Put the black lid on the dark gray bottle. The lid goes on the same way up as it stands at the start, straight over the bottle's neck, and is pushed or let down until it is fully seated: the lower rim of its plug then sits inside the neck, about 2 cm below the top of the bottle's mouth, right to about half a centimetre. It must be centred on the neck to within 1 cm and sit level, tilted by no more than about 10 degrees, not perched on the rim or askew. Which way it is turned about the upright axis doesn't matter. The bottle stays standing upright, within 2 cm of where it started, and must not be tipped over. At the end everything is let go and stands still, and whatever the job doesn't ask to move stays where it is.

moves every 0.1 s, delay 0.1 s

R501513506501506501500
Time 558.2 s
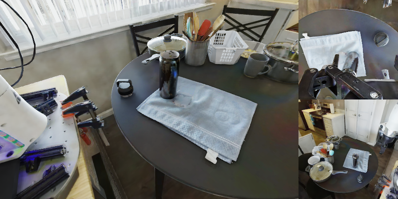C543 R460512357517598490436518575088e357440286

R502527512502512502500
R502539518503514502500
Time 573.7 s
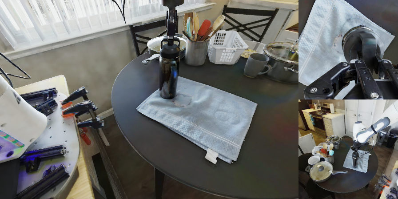C543 R519558384500600500511500599020e436429325

R496504495
R496504495
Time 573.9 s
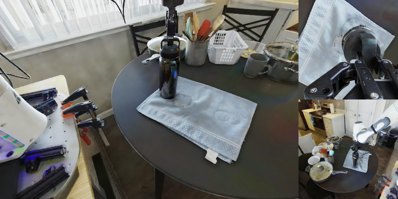C543 R519558384500600501511499599020e436429325

R496504496
R497503496
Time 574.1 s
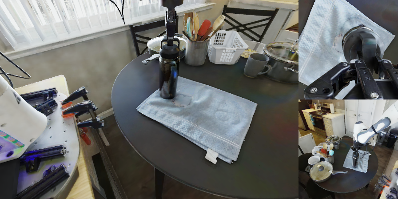C543 R518558384501600501511499599020e435429325

R498503497
R499503497
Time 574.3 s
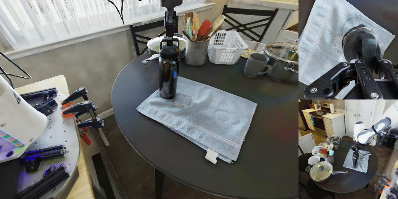C543 R518558384501600501511499599020e435429325

R499503498
R499503498
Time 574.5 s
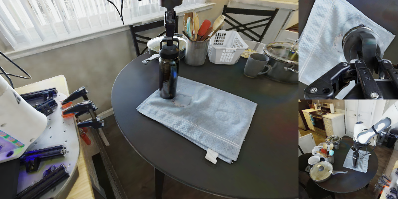C543 R518558384502600501511499599020e435429325

R499503498
R499503498
R499501498499501500533
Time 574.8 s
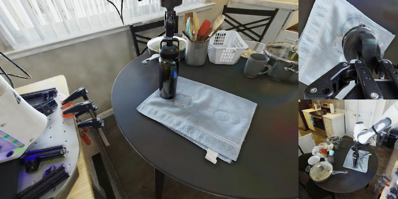C543 R518558384502600501511499599020e435429325

R499500498499501500533
R499485498499500500540
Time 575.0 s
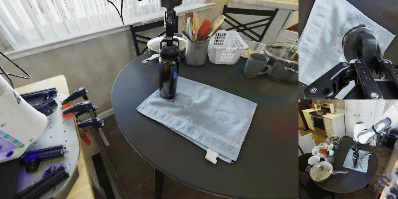C543 R518558383501600501512499599031e435429325

R501468500499500499540
R501447501499500499540
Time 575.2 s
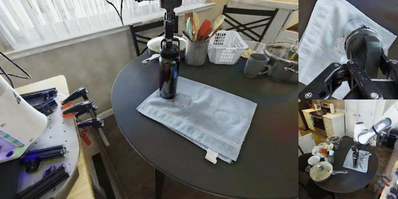C543 R518558383502600500512499599045e434428325

R500431502499500500538
R499442503500499501529
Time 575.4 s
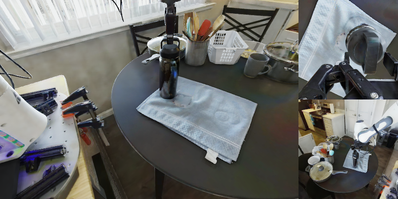C543 R518550382503600499513500599069e430427324

R497460505501499501519
R496480505501498502510
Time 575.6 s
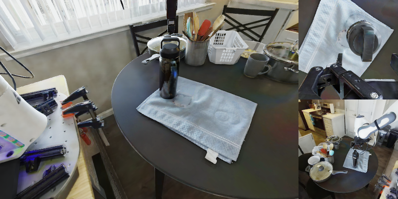C543 R519544382504600499513500599084e426425324

R496492505501498502500
R497496505501498503500
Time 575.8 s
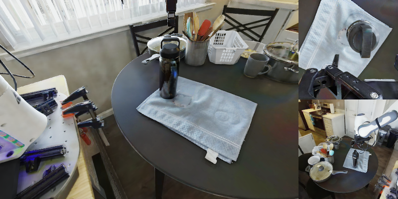C543 R519541382504600499513500599088e424425324

R497496505501498503500
R498496505
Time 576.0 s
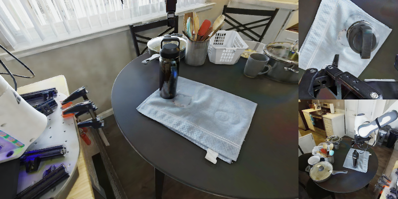C543 R518541382503600499513500599088e424425324

R500496505
R501496504
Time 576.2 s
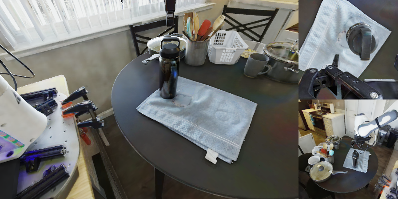C543 R517541382502600500512500599088e424425324

R502498502
hold
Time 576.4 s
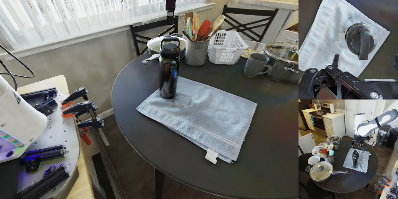C543 R517540383502600500512500599088e424425324

hold
hold
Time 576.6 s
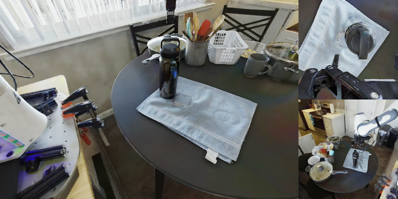C543 R518540383502600500511500599088e424425324

hold
hold
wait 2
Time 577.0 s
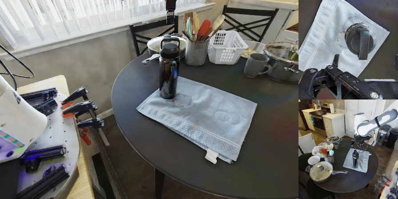C543 R518540383501600500511500599088e424425324

hold
hold
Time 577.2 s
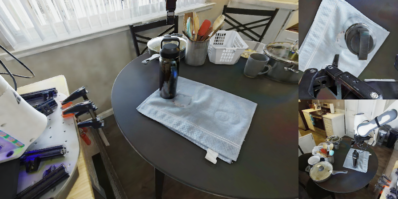C543 R518540383501600500511500599088e425425324

hold
hold
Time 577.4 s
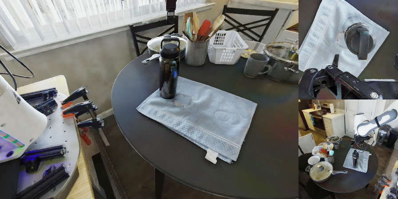C543 R518540383501600500511500599088e425425324

hold
hold
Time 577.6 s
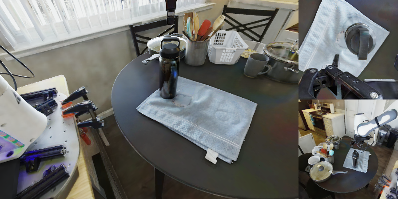C543 R518540383501600500511500599088e425425324

hold
hold
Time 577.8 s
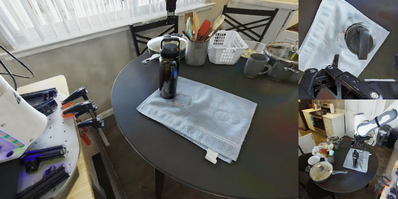C543 R518540383501600500512500599088e425425324

hold
hold
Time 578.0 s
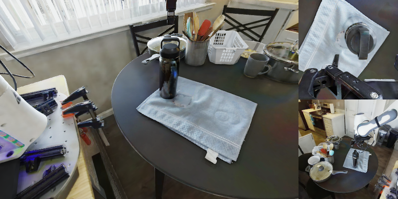C543 R518540383501600500512500599088e425425324

hold
hold
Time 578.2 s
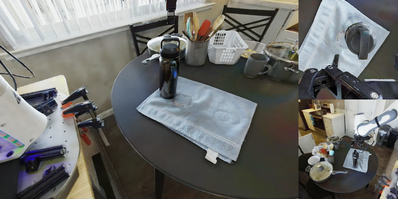C543 R518540383501600500512500599088e425425324

done
